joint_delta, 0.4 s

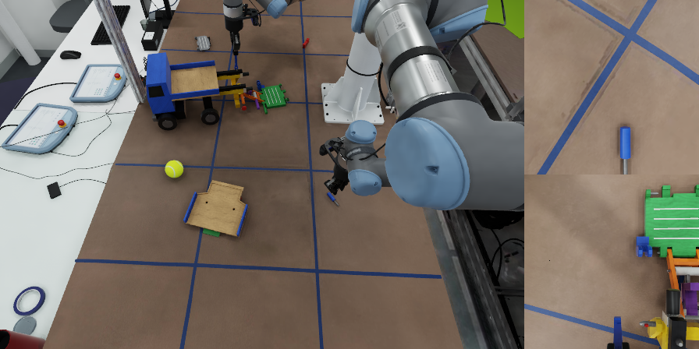R joints 43 -41 92 -107 115 222, 541 -114 192, 3 -1 -100, -25 97 -2, 9. L joints -1 -47 -124 -149 -91 -32, 135 535 89, 0 -5 -100, -85 -53 3, 28. Camera 379 1118 998, 2 -57 -82, -100 -3 0

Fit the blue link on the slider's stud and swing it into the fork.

R497517481498514520491 L561521509495546466501
